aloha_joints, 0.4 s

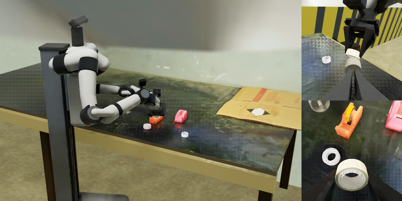R joints -13 35 -39 -125 -8 39 -62, 380 65 109, -5 72 -69, 100 6 -1, 41. L joints 49 36 30 -134 36 -5 -69, 321 179 140, 49 -87 -1, -87 -49 0, 3. Camera 552 -1685 830, -11 93 -34, 99 12 0
[0.848, 0.623, 0.532, -2.335, 0.626, -0.095, -1.196, 0.04, -0.219, 0.603, -0.673, -2.188, -0.134, 0.685, -1.075, 0.45]

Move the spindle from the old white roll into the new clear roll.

[0.816, 0.622, 0.481, -2.333, 0.601, -0.084, -1.173, 0.00, -0.002, 0.640, -0.492, -2.187, 0.059, 0.358, -1.088, 0.00]
